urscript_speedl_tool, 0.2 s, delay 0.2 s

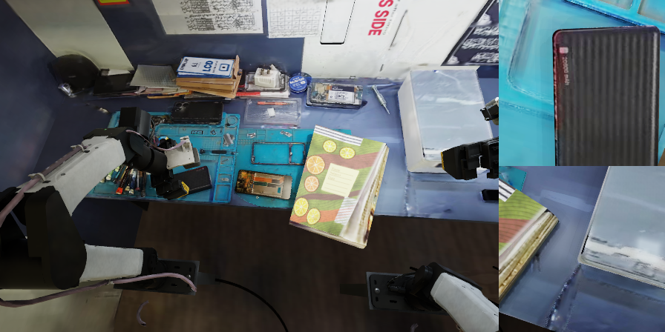R 382 512 237, -13 83 54, 98 1 22, 93. L -249 682 283, 35 93 10, 25 2 -97, 88. Camera 739, -9 91 40, 100 9 0

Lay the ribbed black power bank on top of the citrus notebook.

speedl(in_tool([0.000, 0.000, 0.000, 0.00, 0.00, 0.00]), a=5) # right
rq_move(0) # right
speedl(in_tool([-0.012, -0.002, 0.027, -0.03, 0.01, -0.01]), a=5) # left
rq_move(14) # left
